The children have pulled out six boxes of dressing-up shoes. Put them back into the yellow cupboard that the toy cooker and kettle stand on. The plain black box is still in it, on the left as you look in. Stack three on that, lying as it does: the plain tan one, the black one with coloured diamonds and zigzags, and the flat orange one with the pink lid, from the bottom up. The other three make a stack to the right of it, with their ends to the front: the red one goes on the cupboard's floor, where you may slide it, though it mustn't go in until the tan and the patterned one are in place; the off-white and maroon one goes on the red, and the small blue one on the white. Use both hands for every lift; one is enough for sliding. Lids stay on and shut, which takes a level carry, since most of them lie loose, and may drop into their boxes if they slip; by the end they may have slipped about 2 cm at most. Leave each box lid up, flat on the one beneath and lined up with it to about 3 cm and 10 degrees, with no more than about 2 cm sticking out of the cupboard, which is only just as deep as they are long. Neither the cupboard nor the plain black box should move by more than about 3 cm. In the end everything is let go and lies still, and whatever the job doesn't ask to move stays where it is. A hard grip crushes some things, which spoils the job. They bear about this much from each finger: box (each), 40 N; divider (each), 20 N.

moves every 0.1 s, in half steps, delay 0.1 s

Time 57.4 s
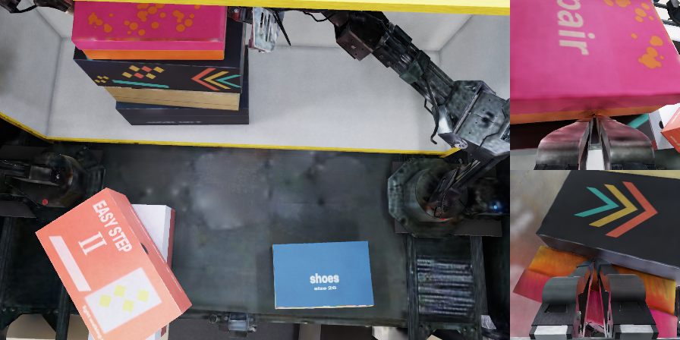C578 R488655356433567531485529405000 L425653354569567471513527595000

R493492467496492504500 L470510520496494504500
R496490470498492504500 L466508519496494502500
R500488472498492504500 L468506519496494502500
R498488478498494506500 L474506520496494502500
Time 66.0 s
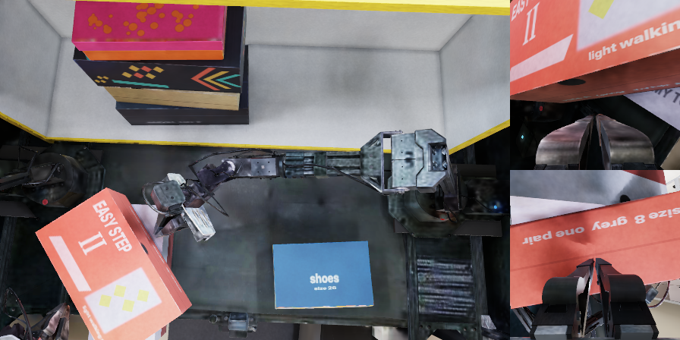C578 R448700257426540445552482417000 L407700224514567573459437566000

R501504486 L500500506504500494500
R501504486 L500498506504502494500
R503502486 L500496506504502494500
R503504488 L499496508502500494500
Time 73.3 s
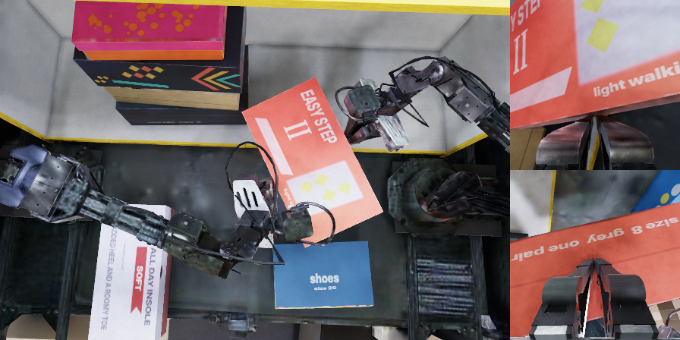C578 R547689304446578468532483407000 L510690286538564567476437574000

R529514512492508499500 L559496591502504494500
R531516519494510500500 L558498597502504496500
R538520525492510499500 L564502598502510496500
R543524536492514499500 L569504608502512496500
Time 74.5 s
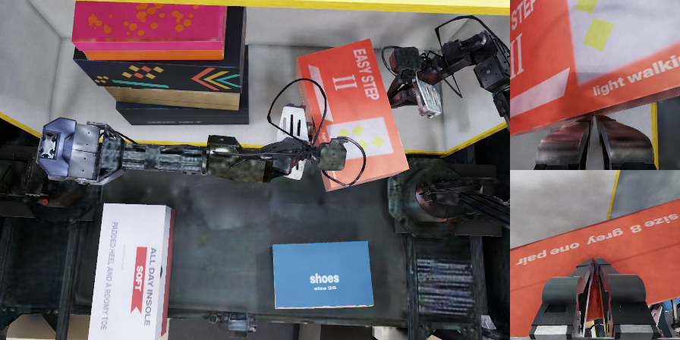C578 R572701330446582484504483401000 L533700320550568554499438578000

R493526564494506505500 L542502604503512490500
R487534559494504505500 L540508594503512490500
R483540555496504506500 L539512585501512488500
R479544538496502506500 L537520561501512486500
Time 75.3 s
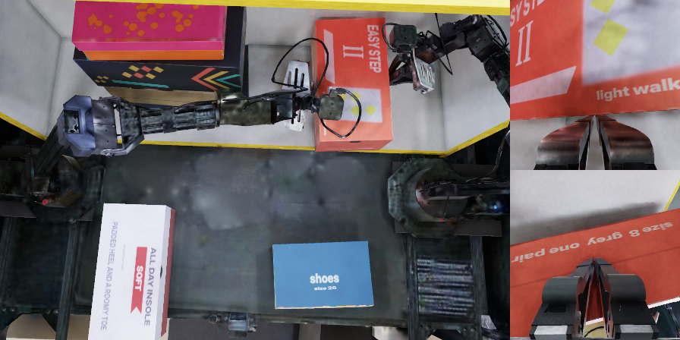C578 R578714349447584490494484402000 L537713347553567552503437578000

R465512505493514509500 L537508509501530490500
R463506507493516509500 L537500515501530490500
R459502507493516511500 L535490515501526488500
R458504501495508512500 L534486505501518486500
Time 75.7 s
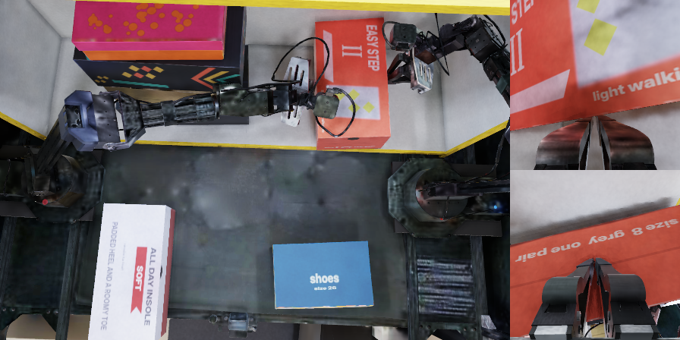C578 R579716351447584494485483402000 L538717350558568545513438577000

R458504499495504512500 L530486502501510486500
R456508498497500512500 L530486498501508486500
R456512496495500512500 L528492498501508486500
R464512493495494510500 L518494501503498490500
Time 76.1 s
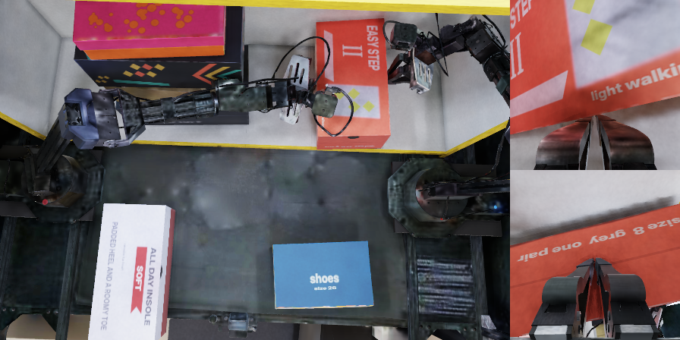C578 R579717351447584495482483403000 L539718351560568543516438577000

R473512488496488506500 L506500504503488492500
R485510485496484504500 L492498503502482496500
R495506484496482502500 L484500497502484500500
R497504486496486502500 L486498497502490500500
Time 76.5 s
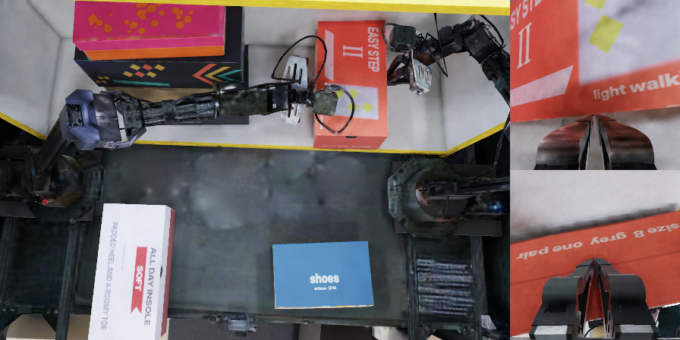C578 R579718351446584492487483402000 L537719352557567548507438578000

R506502495496492502500 L489492493502494500500
R512500499 L491480491
R516500499 L491470491
R520500500496500500500 L493466491500500494500
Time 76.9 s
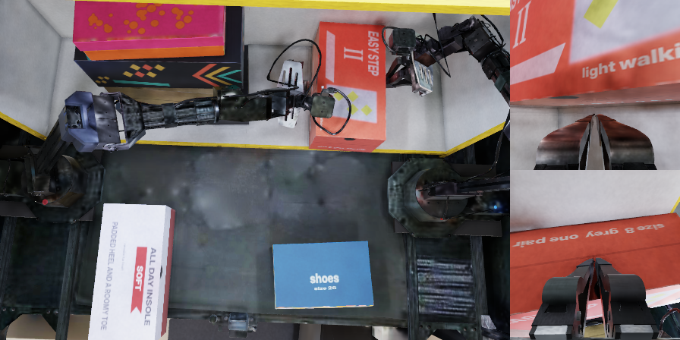C578 R579718349446583489494482402000 L534721352552568551506437578000

R520498502 L493468493501498492500
R520498502498498500500 L493468491500500494500
R516498501 L495472492
R512502501 L501474492500502494500
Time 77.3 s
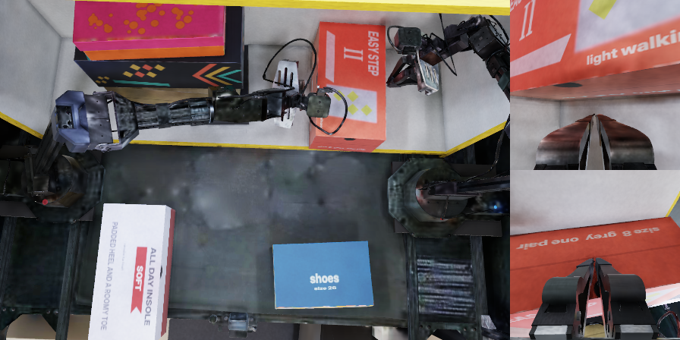C578 R582717349446583488495482402000 L531719351552568552504437578000

R508502503 L504478494500502494500
R506502502 L508476495500502494500
R506502502 L508478495500502494500
R506504502 L508478495500502494500
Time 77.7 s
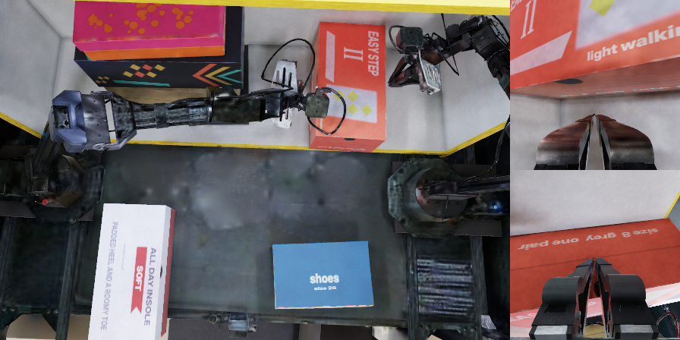C578 R583716349446583488495482402000 L530719351552568552504437578000

R504504500 L508480495
L504486496
L504492498
L502494502
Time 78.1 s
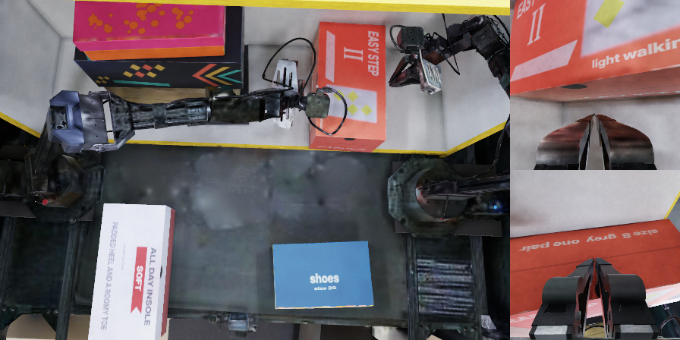C578 R583717349446583487495482402000 L531717350553567552504437578000

L502496502
hold
L502496502
hold
R506492498500498496500 L496492496
R508482497500498494500 L491488489500498502500
R507468493503494486500 L489490467502498506500
R503456488508490479500 L486502445503496512500
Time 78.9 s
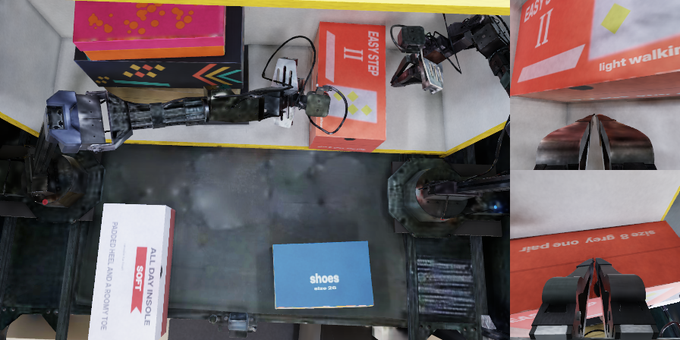C578 R584715349448585486495481402000 L531714350553566552503437578000

R491454483510488475500 L484508424505496514500
R480454480512488475500 L481508416507494515500
R477458482512490477500 L476506420507494515500
R471464482510492481500 L466506427505494514500
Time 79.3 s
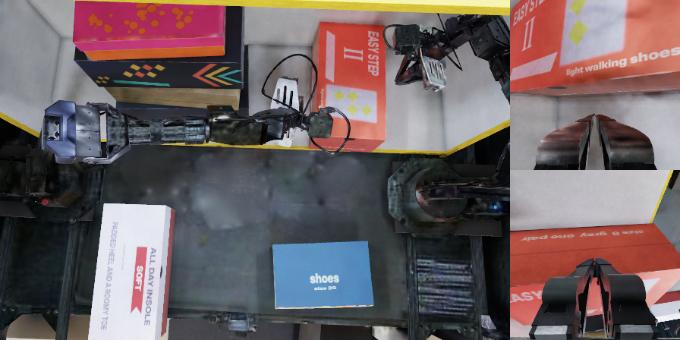C578 R583708346462592488497486401000 L529713337548568555504435576000

R465468481509494485500 L460504428505492514500
R460470479509496487500 L453504432507492515500
R456476478507496491500 L447502431507492513500
R450480476502496494500 L443500435505492512500
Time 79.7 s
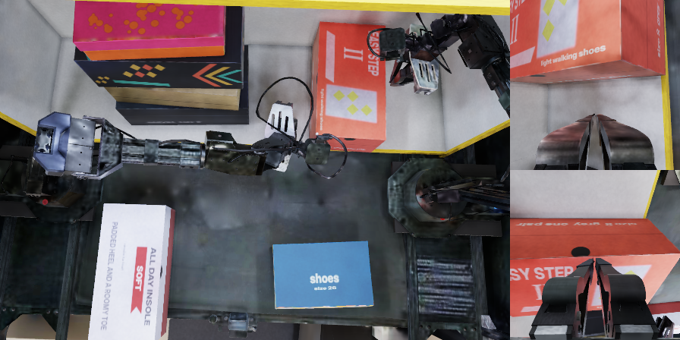C578 R578703343471595491498490401000 L523713324541570559505434575000

R448482476 L439498437505492512500
R446488473500498498500 L436500445505492510500
R444492471500500500500 L432500446505492510500
R444492471 L432500446505492510500
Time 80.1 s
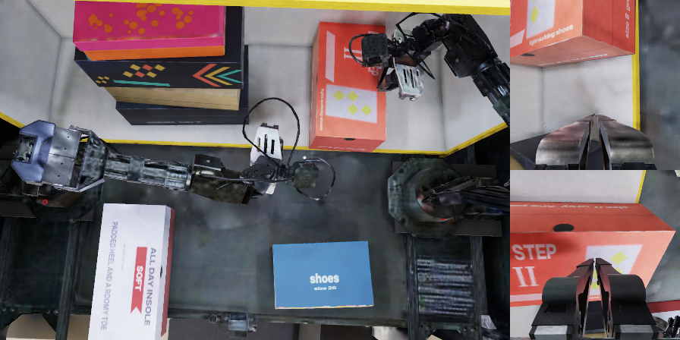C578 R569701338473596490498489401000 L514710312535571561504434575000

R442494471500500502500 L430502448505494510500
R440496469498498504500 L428502448505494508500
R439498467 L428504450505494508500
R437500467498500504500 L428504452507494509500
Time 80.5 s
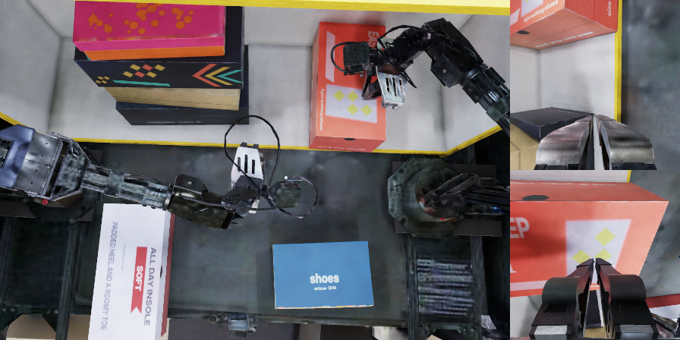C578 R560700333473596489497487401000 L503708302531571563502433574000

R437502467 L426506452507496511500
R437504467498500502500 L426504452507496509500
R435504465498498502500 L426506452507496509500
R435506463498498504500 L426508452509498509500
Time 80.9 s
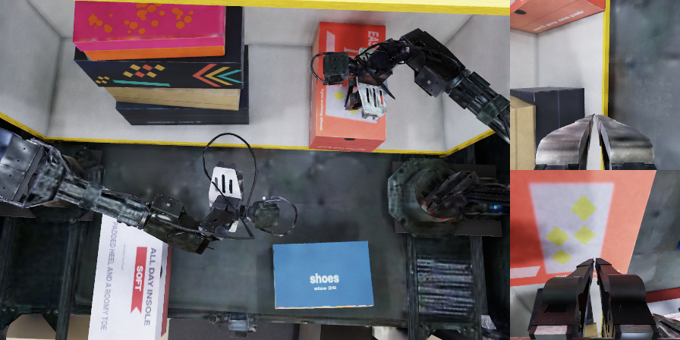C578 R550701327472595487496485401000 L491706292528571565501432573000

R435506463 L426510454509498509500
R435506461 L425510456509498507500
R433506458500498504500 L425508456509498507500
R433508458 L425506458509498507500
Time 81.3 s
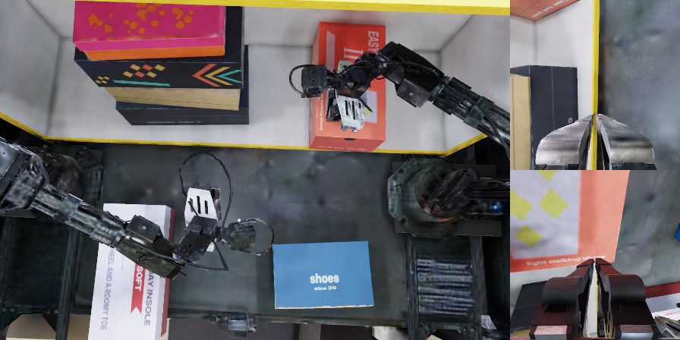C578 R540703320471595485495483402000 L480705283527569567501430572000

R433508456500500504500 L423510460511500507500
R432508454 L423510460512500505500
R434508450502500504500 L423508460512500505500
R434510450502498506500 L423508462512500505500
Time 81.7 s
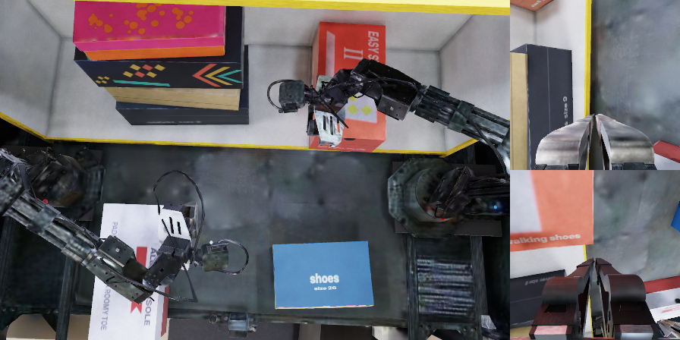C578 R529705313471594484494482402000 L467703274527568568501429570000

R434510448502498506500 L423508464512502505500
R434508448502500506500 L423508466512502503500
R432508444501500508500 L422510468512502503500
R432510444501500508500 L422508468512502503500
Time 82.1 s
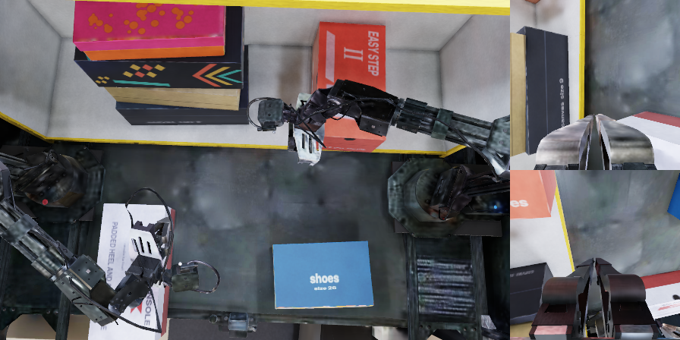C578 R518707304469594484494481402000 L455702266528566569501428569000

R434510442501500508500 L420510469512504503500
R434510442503500510500 L422510472512504503500
R435510438503502510500 L422512474512504501500
R433510438501502510500 L424512476512504501500
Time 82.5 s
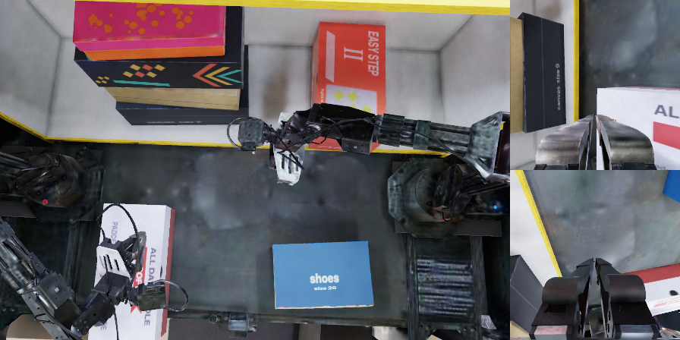C578 R508711295466593485492481402000 L442702258531565569502427568000

R433510436501500512500 L426514478512506501500
R435512436501500512500 L427514480512506499500
R435510436501500512500 L429516482514506499500
R435508436501502514500 L435520485514508499500
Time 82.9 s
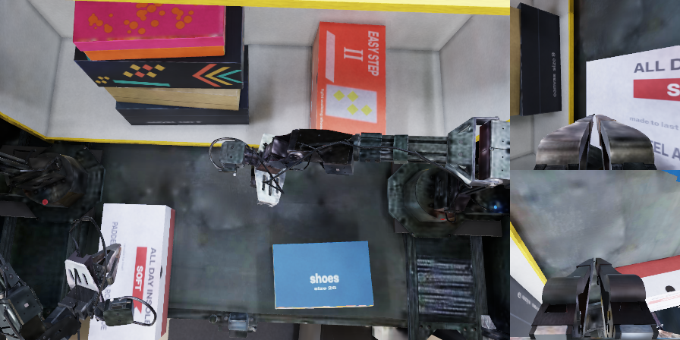C578 R498714286462591485491480402000 L430702253534565568503427568000

R435508434501502516500 L439524487514508497500
R435508432501500516500 L441526489514508495500
R435508432501500516500 L447532490516508495500
R435506432501500518500 L451538490517510493500
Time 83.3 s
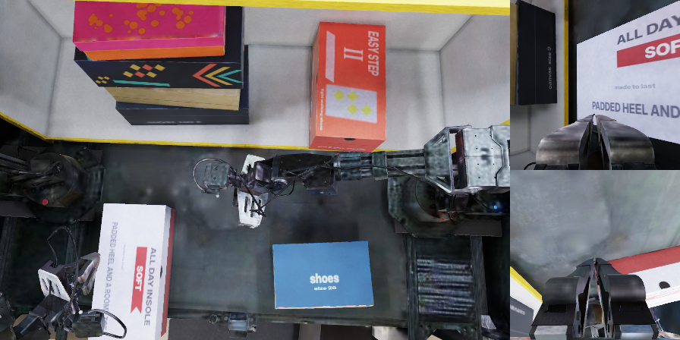C578 R487718275456589486489479403000 L418704248540563566504427568000

R437506433501500518500 L455542490517508493500
R437504431499500518500 L459544491517510491500
R440504429498500520500 L464548493519510492500
R440502429498500520500 L466550493517510489500
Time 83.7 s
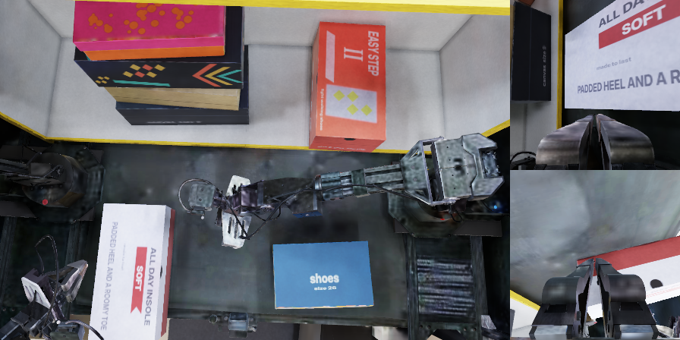C578 R477723265449585486489477403000 L410709243547560565504425567000

R442504427498498522500 L470554496517510489500
R442502425496496522500 L472556498517512489500
R444500423496496522500 L474558500517512489500
R460492445497498516500 L484542505515508491500
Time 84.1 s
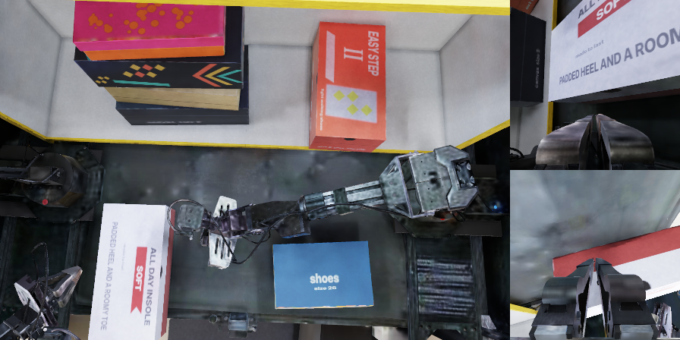C578 R467727254442580485490474404000 L405716240554557562504424565000

R466488447497496516500 L491538509515506491500
R466488451497496516500 L495538512515506491500
R468490449497496516500 L493540511515506491500
R472488452497496514500 L495536512515506491500
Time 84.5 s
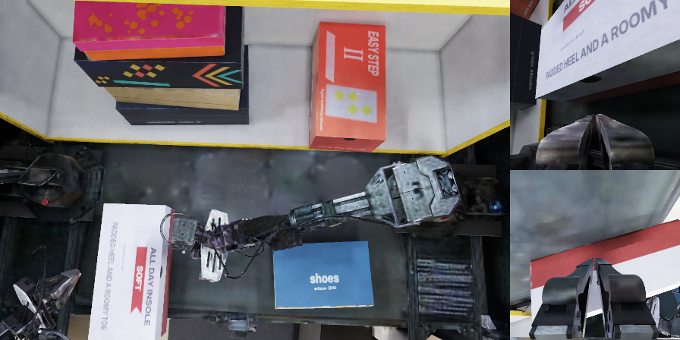C578 R461730247438576483491472405000 L402722238558555560505424565000

R476484456497496514500 L497530514515506491500
R481484466499496512500 L501526514513504493500
R482482472499496510500 L505524516515502493500
R482480474499496510500 L511522517515502493500
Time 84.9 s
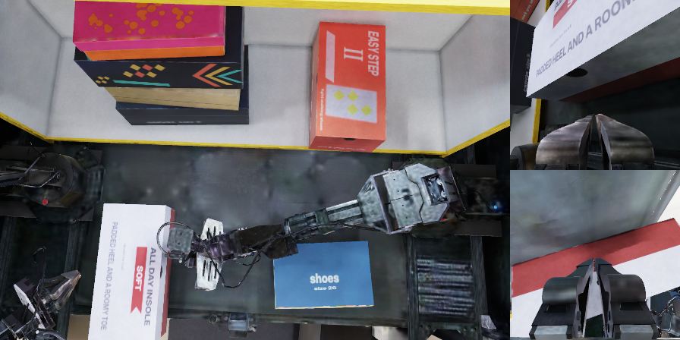C578 R458732243435574482492470405000 L401725237561553559505424565000

R480480476499498508500 L512520519515502493500
R482482476499498508500 L514520519512502495500
R482482476499496508500 L514520519512500495500
R486478477499496508500 L512518519514500495500
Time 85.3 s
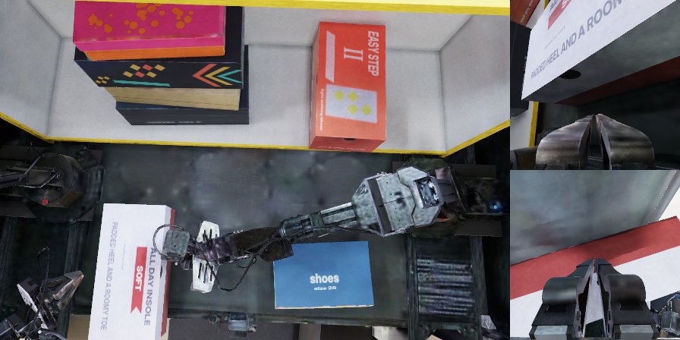C578 R456733242435573482492470405000 L402727237562553557505424565000

R490476481497496508500 L510514521514498495500
R494474481499496508500 L510512521514498495500
R495470484499496508500 L510510521514498495500
R495472484499496508500 L510510521514498495500
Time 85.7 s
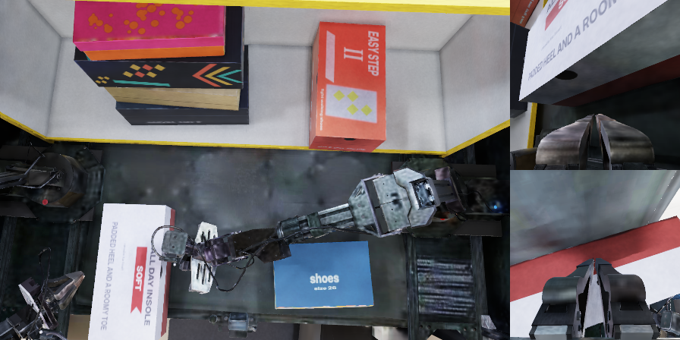C578 R455734241434573482492470405000 L402728237563553557505424564000

R495472484499496508500 L510510521512498495500
R497474488500496506500 L507506517510498497500
R497478492 L505504510506498497500
R496478496 L502502506
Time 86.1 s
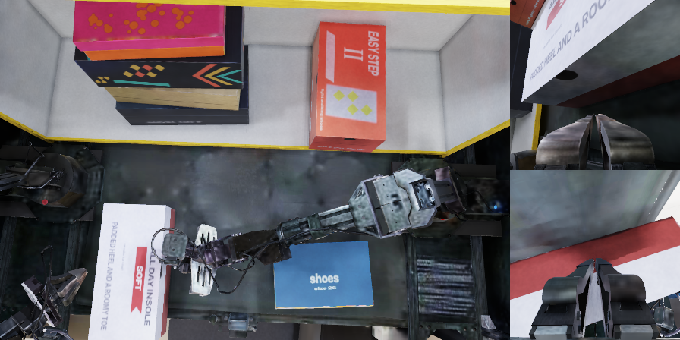C578 R455733240434572481494470405000 L403729239563549560504421561000

R498482498
R498488498
R500494498
hold
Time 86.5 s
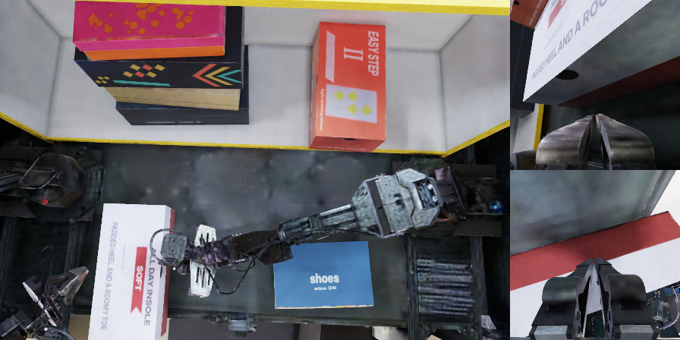C578 R454730239433571481495469405000 L403729239564548561503420560000

hold
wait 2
R486508501 L516500499
R470516502502500498500 L532500499
R463526505 L540500499
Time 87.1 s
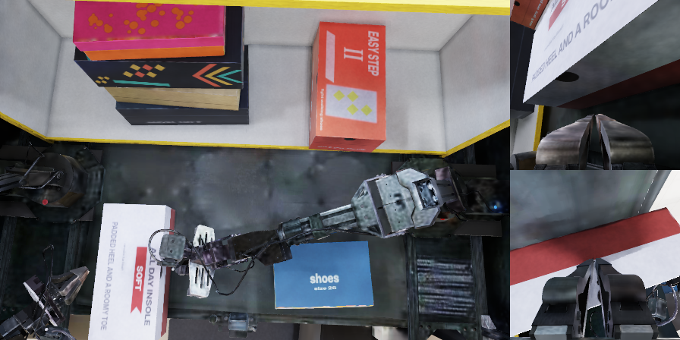C578 R453729239432570480496469405000 L404729239564547561502420560000

R465534507500502494500 L538500499
R473524516 L528498498
R478518522500504498500 L522498500
R482514529500506500500 L518496499500502500500
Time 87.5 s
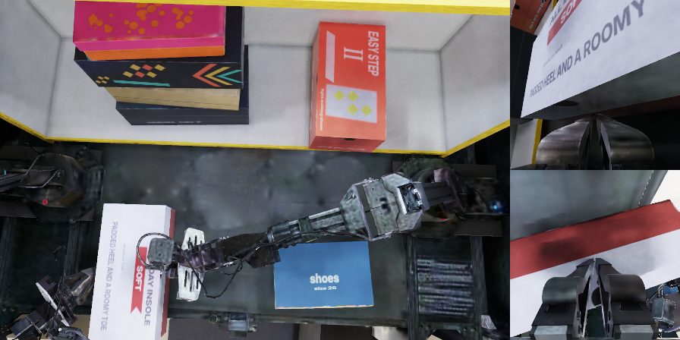C578 R448729237432571480497469405000 L410729239564547561502420560000

R481512531500506502500 L516494497500502498500
R481506535500506502500 L516494497
R481502537500508504500 L518494497
R481478535500508504500 L516482497
R481450535500506504500 L516472499
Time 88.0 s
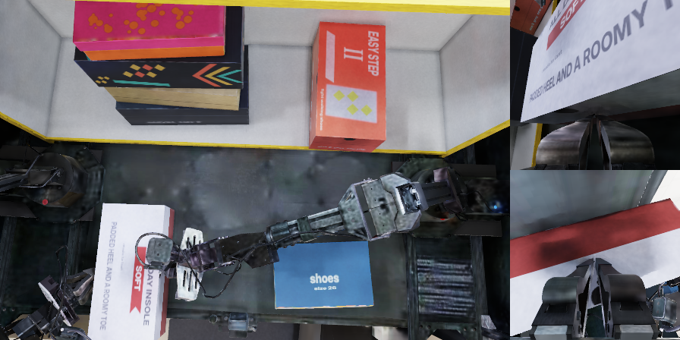C578 R447729237432570480497469405000 L411729239564547561502420559000

R485438537500506506500 L520448498
R489430537498506506500 L526430498496500496500
R510420547498502506500 L548424504495496494500
R532418555498500506500 L569424510495494494500
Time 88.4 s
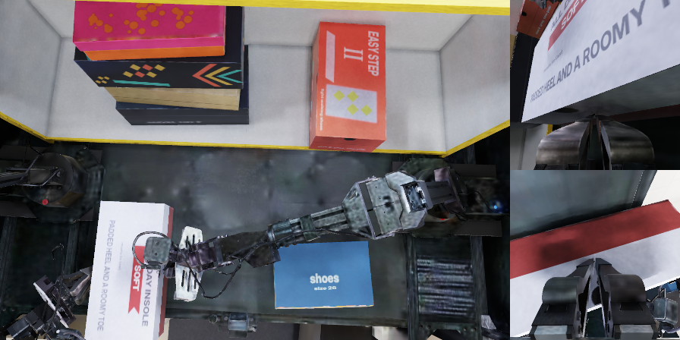C578 R448723238433571479497470405000 L412722240564546562503418558000

R547420562498500504500 L587426517495494494500
R553424567498500504500 L593426522495494494500
R554430571498502502500 L595426522495494492500
R554436571498502502500 L596426524493494489500
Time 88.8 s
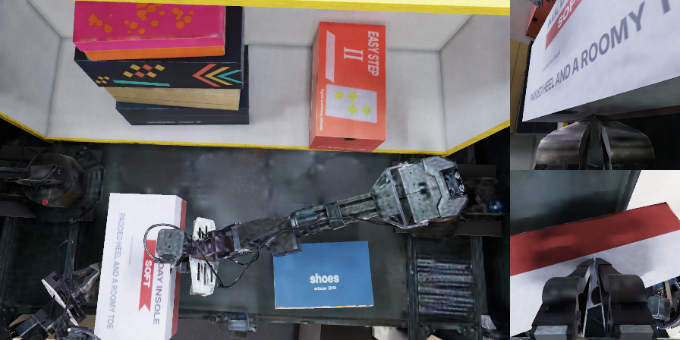C578 R459711241434571475503469405000 L423712244563545563501418557000

R556444571 L598428526493496489500
R558446571500504500500 L600428528495496492500
R557454569 L598430528495496492500
R555460569498504500500 L596434530495498490500
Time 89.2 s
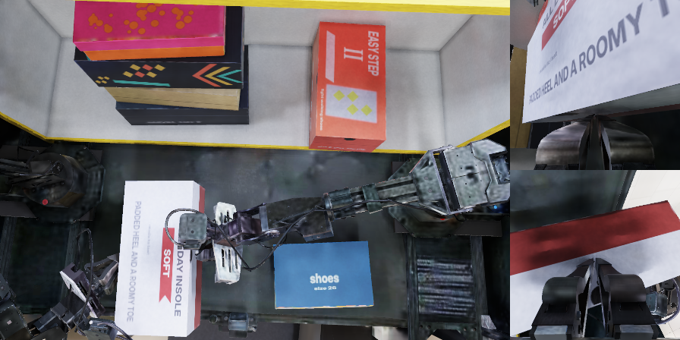C578 R471700247435571473506469405000 L435703249561545565499418557000

R535478557 L576446522495498490500
R534482555498506498500 L576446522495500490500
R542480554500506496500 L584440525495500490500
R534484549500506498500 L576444522495500488500
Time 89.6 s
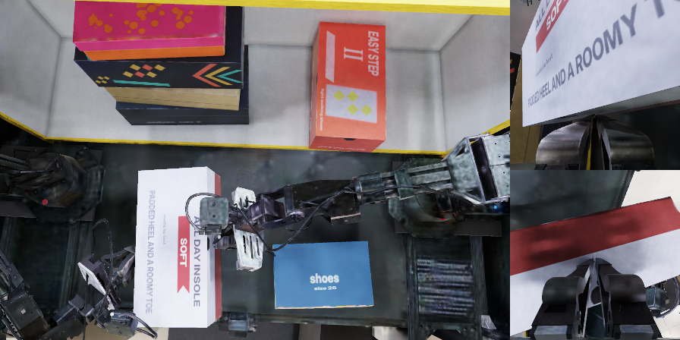C578 R481692253436571472508469405000 L445697253560545566499418557000

R538484551500506498500 L578442526495500488500
R544488552500506496500 L584436529495502488500
R534494547498506496500 L574442526495500488500
R536498545498504494500 L576440530495500488500
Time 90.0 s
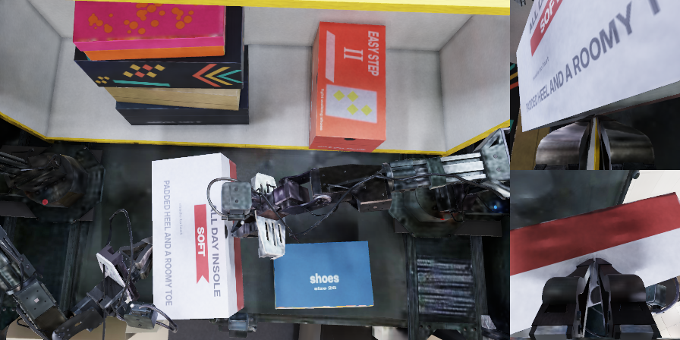C578 R490685258435571472508469405000 L455692257560545566498418558000

R546500546498504494500 L582436533497502490500
R537504539498506494500 L574440530497502490500
R539506541498506494500 L575440534495502488500
R547506540499504492500 L581438537497502488500
